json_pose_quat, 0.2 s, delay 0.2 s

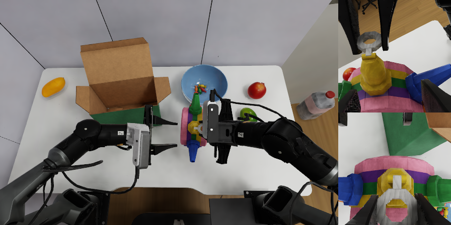R 197 -83 302, 36 57 -74, 92 -8 39, 31. L 183 7 298, 8 -95 -31, -92 4 -38, 56. Camera 1 -3 862, 41 3 -91, 0 -100 -4
{"right": {"position": [0.197, -0.083, 0.302], "rotation": [0.070, -0.645, -0.673, -0.355], "gripper": 0.031}, "left": {"position": [0.183, 0.007, 0.298], "rotation": [0.298, 0.473, -0.658, 0.504], "gripper": 0.056}}

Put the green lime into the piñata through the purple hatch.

{"right": {"position": [0.186, -0.076, 0.299], "rotation": [0.082, -0.627, -0.689, -0.353], "gripper": 0.000}, "left": {"position": [0.188, 0.008, 0.296], "rotation": [0.292, 0.482, -0.656, 0.503], "gripper": 0.055}}
